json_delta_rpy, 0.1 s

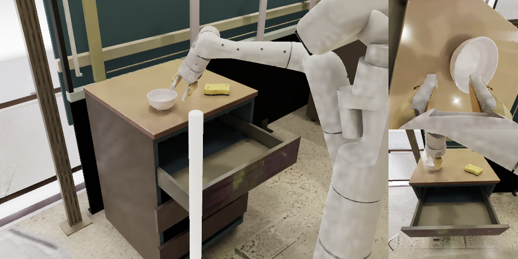R 728 66 85, 48 18 -86, 81 29 51, 51. Camera -280 867 685, 65 -57 -51, -66 -75 0

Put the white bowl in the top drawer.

{"arm": {"position": {"x": 5.3, "y": 2.2, "z": -10.2}, "grip": 0.30}}
